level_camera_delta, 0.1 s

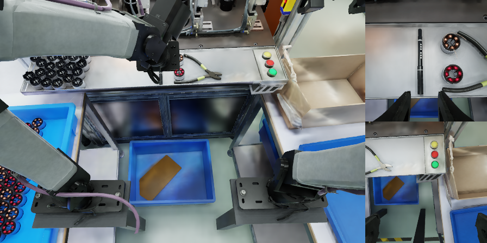R 266 247 374, -2 89 46, 100 1 2, 90. L -58 444 436, -2 78 63, 100 -2 4, 25. Camera 557, 1 88 48, 100 -1 0

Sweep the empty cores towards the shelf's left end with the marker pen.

R500500500 L493497493500497502501
